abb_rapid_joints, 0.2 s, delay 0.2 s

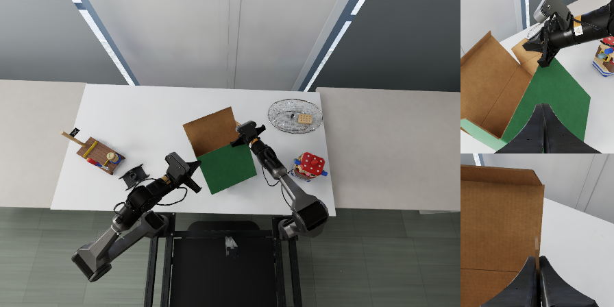R joints 32 92 -64 -7 7 3, 420 -60 241, 76 41 -50, 51 -86 8, 2. L joints -43 50 -60 -5 43 2, 206 103 370, 63 -60 -49, -69 -72 -1, 0. Camera 0 0 1108, 32 -2 -95, 3 -100 3
T_ROB_R: MoveAbsJ [31.6,92.2,-64.1,-6.6,7.0,3.0], vmax, fine, tool0;
T_ROB_R: g_MoveTo 2.3;
T_ROB_L: MoveAbsJ [-42.5,50.0,-59.9,-5.1,43.3,1.7], vmax, fine, tool0;
T_ROB_L: g_MoveTo 0.0;

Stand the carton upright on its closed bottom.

T_ROB_R: MoveAbsJ [28.1,90.7,-56.3,-11.1,-17.1,5.4], vmax, fine, tool0;
T_ROB_R: g_MoveTo 0.0;
T_ROB_L: MoveAbsJ [-42.1,49.8,-60.8,-5.7,42.5,2.1], vmax, fine, tool0;
